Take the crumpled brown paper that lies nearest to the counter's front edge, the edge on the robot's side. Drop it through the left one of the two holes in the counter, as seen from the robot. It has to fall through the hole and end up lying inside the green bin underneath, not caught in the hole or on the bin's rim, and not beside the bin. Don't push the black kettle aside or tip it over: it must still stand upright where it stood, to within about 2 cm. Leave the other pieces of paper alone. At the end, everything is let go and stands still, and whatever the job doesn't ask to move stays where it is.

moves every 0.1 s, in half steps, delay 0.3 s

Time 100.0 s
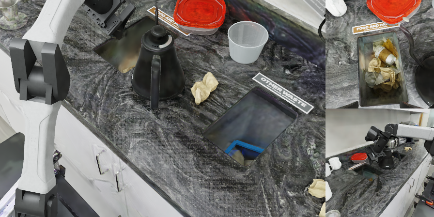C550 R469684474540580544562512423075

R500504500
R500504500
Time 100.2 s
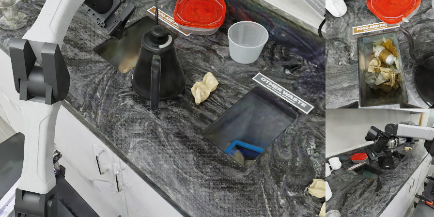C550 R469684474540580544562512423075

R500504500
R500504500
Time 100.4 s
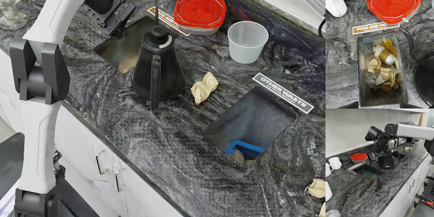C550 R469684474540580544562512423075

R500504500
R500504500
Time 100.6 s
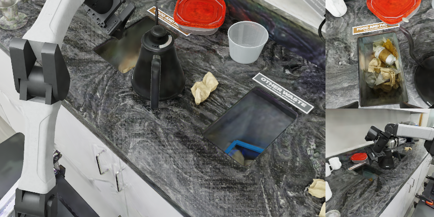C550 R469684474540580544562512423075

R500504500
R500504500
